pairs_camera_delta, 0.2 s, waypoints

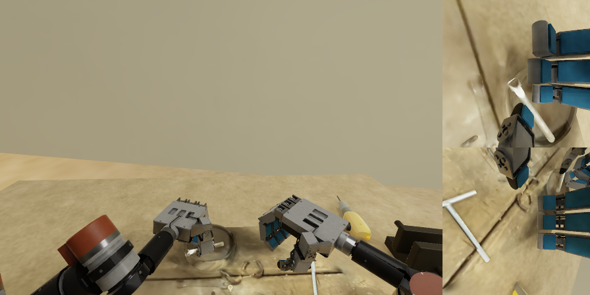R 146 277 549, -16 89 44, 16 46 -87, 30, tips -99 -65 136, -96 -107 133, -71 -123 130, -44 -138 126. L -65 297 624, -4 95 31, -28 -31 91, 0, tips -99 74 130, -85 92 118, -48 87 88, -24 102 77. Base. Camera 545, 0 -94 -35

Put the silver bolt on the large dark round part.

R: position x=+0 y=+0 z=-1 rotation rx=+0.1 ry=+0.0 rz=-0.1 grip=+1 thumb thumb_x=+0 thumb_y=-1 thumb_z=+0 index index_x=+1 index_y=+2 index_z=-1 middle middle_x=+1 middle_y=+1 middle_z=-1 ring ring_x=+1 ring_y=+2 ring_z=-1 | L: position x=+0 y=+7 z=+3 rotation rx=+0.0 ry=-0.1 rz=+0.0 thumb thumb_x=+0 thumb_y=+0 thumb_z=+0 index index_x=+0 index_y=+0 index_z=+0 middle middle_x=+0 middle_y=+0 middle_z=-1 ring ring_x=+0 ring_y=+0 ring_z=+0 | base forward=+0 left=+0 turn_left=-0.1
